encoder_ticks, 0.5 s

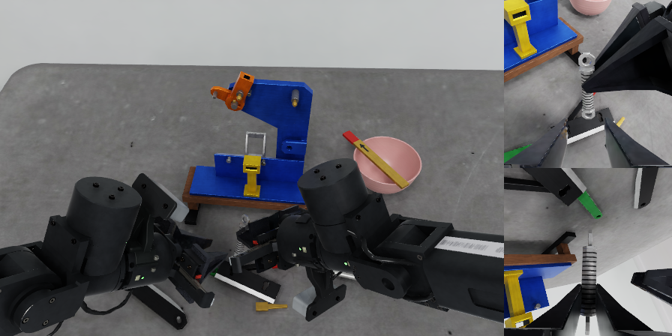R joints 43 84 45 3 -9 -162, 291 -2 127, 47 66 -59, -58 73 35, 10. L joints -39 72 37 -1 12 0, 261 42 129, 47 -66 -58, -74 -66 15, 28. Camera -39 -9 618, 67 0 -74, 0 -100 0
2535,3002,2558,2086,1943,205,10,1606,2867,2469,2039,2182,2043,28

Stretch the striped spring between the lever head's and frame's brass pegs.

2535,3001,2558,2087,1943,205,0,1595,2983,2484,2141,2193,2034,27
